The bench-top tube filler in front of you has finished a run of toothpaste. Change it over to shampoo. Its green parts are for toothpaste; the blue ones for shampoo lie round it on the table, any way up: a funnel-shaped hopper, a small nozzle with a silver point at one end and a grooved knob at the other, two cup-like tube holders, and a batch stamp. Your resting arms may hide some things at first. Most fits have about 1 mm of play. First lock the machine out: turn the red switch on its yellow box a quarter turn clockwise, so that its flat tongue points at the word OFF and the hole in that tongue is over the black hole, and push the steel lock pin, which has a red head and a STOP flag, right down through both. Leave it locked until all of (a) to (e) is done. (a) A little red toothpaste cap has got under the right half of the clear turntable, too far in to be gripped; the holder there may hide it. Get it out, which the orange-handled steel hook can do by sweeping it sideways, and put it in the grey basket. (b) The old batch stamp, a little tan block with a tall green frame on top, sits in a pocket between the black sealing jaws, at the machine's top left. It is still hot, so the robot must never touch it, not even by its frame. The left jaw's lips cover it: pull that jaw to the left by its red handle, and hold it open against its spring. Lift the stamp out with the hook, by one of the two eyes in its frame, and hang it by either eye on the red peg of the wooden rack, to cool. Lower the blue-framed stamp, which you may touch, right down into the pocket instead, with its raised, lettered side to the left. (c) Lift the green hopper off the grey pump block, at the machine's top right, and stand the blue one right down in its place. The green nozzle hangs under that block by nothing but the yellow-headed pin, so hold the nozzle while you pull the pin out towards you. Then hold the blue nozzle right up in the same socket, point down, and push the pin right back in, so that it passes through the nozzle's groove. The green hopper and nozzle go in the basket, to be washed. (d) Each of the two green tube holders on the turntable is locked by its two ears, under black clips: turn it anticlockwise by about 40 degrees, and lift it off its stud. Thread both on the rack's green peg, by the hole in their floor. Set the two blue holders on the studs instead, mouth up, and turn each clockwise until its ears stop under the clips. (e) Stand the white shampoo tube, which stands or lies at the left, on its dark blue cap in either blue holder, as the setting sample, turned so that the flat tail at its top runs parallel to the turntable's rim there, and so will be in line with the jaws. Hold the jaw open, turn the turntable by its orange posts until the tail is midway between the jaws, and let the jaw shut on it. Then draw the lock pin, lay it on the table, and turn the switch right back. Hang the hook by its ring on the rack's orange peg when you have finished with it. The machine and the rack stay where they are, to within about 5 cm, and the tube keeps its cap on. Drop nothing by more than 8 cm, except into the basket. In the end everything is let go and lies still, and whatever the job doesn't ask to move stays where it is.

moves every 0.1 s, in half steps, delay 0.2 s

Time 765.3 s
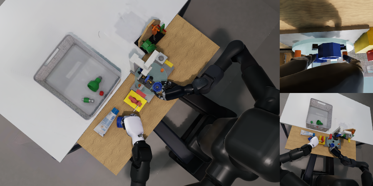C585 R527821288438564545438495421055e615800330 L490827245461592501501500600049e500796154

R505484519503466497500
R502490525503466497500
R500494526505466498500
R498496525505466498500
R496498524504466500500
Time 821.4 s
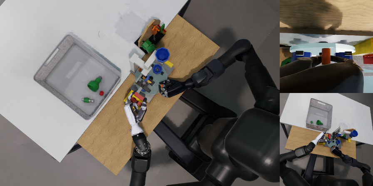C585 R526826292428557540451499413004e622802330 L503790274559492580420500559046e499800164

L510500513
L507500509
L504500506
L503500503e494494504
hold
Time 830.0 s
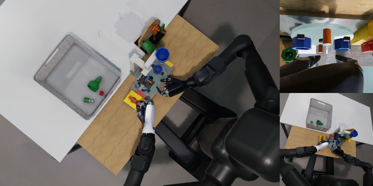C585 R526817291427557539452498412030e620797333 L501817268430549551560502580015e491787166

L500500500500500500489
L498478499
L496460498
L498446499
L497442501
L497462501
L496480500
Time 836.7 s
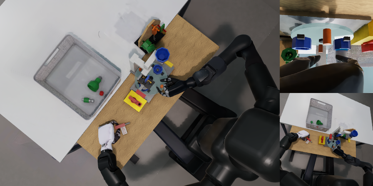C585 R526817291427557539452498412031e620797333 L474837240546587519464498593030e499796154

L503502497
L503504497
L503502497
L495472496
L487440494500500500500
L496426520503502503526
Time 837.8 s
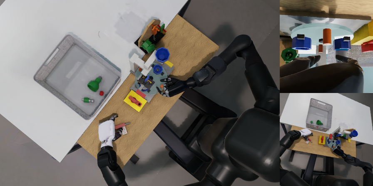C585 R526817291427557539452498412031e620797333 L479825246548586515469501595056e496792157

L525464548506510501500
L529458554504514500500
L533452560507514499500
L526458550508512501500
L520474544506510502500
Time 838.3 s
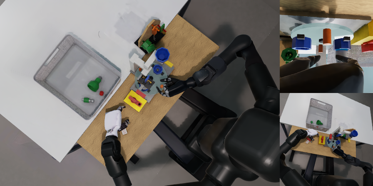C585 R526817291427557539452498412031e620797333 L487820257551586511478501597056e494792166

L519484541503510503500
L518488538501510503500
L513488532503508503500
L508488527503506503500
L509488524
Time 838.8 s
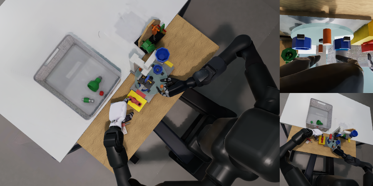C585 R526817291427557539452498412031e620797333 L492818264550586506486501599056e492792174

L508488523504504502500
L508488523
L506488522504504502500
L505490519
L501488513
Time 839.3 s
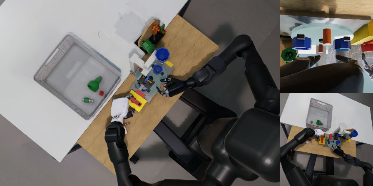C585 R526817291427557539452498412031e620797333 L494819268550587504489501599056e492792177

L501488509
L499488508
L499488508
L499488508
L499490506
L500494504
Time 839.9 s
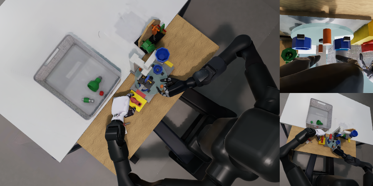C585 R526817291427557539452498412031e620797333 L494818269550587504490501599056e492792179

L499496502
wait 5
L499522497
L499546497
L487542484
L482526475
L483510479
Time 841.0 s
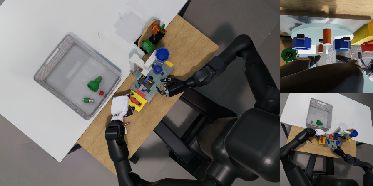C585 R526817291427557539452498412031e620797333 L493822269549587506490499600056e492793178

L480506476
L477508473
L478508471
L481510474
L489508476
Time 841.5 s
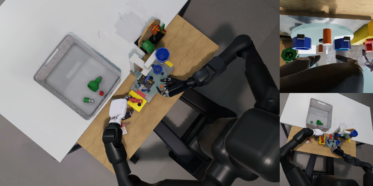C585 R526817291427557539452498412031e620797333 L490822265550587506491498600057e492793176

L496508474
L500508474
L503510473e498490475
L504508480e495488481
L502508486
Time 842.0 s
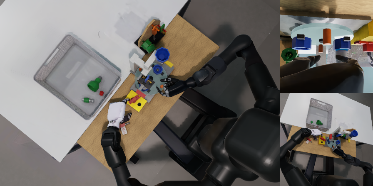C585 R526817291427557539452498412031e620797333 L489822262549587507489498599057e492792173

L501508492
L503506493
L503506493
L503506493
L502506494
L502506496
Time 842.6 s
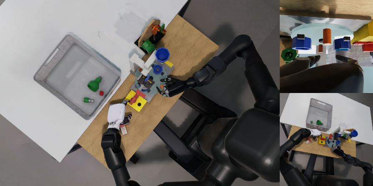C585 R526817291427557539452498412031e620797333 L489822261549587507489499599058e492791171

L502506496
L503506497
L503504497
L502504496
L502504496
L502504496
L502504496
L502504496
L502504496
L502504496
L504506495
L508506492
L508506492
L507506494
L507506494
L507506494
L507506494
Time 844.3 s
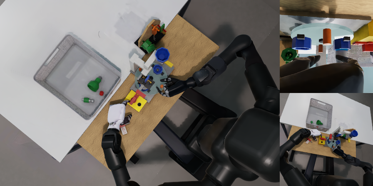C585 R526817291427557539452498412031e619796334 L489822261549587507488499599058e491790171

L507506494
L507506494
L507506494
L507506494
L507506494
L507506494
L507506494
L507506494
R500470500 L493488506
R501442498 L482470516
R498448499 L485454515
R497474501 L488442519507500503500
L488442517509498504500
L489450515507496503500
Re495490507 L489454515507496503500
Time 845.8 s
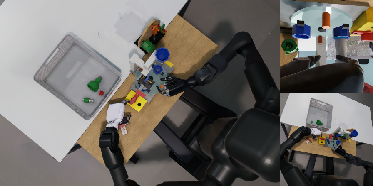C585 R526809291427556539452498412031e617793336 L489818260550587501491503600058e490787173

Re493488506 L489458515508498501500
L489460515508498501500
R497496501 L489462515508496501500
L490462513510496502500
L490462513510496502500
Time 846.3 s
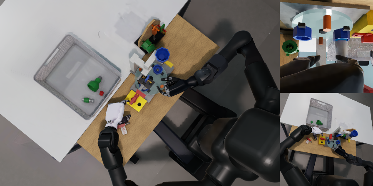C585 R526810291428557539452499412031e617792336 L488813260550587501492504600058e488784173

L490470513508496501500
L492474514507496503500
L492478514508496501500
L492478514508498501500
L492480514508496501500
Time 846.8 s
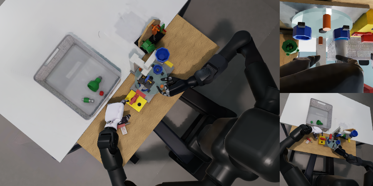C585 R526809291427557539452498412031e617792336 L488811260550587501491503600058e488783172

L492480514508496501500
L493484510506498501500
L497490507
L499494506
hold
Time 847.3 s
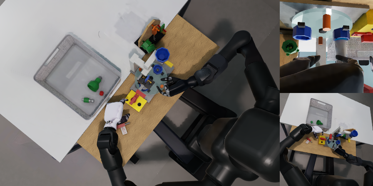C585 R526809291427557539452498412031e617792336 L487809261549587504490501600058e488783173

hold
hold
hold
hold
hold
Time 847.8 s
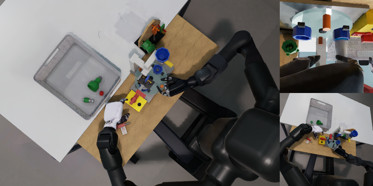C585 R526809291427557539452498412031e617792336 L487808262549587505490500599058e488783173

hold
hold
hold
hold
hold
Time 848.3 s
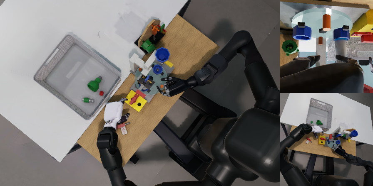C585 R526809291427557539452498412031e617792336 L487808262549587505490500599058e488783173

hold
hold
hold
hold
hold
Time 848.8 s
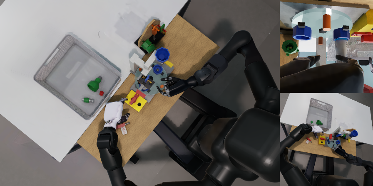C585 R526809291427557539452498412031e617792336 L487808262549587505490500599059e488783173

done
